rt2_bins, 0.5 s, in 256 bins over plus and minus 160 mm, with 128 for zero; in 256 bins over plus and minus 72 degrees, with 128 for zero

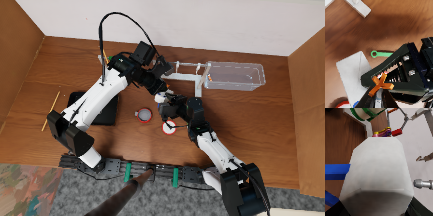R 320 -40 178, 62 70 -35, 60 -13 79, 41. L 330 -29 250, 10 -60 -79, -75 -57 34, 5. Camera 17 -44 871, 34 2 -94, 10 -100 1

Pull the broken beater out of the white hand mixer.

0 127 128 127 128 128 128 255 66 183 82 155 171 174 255
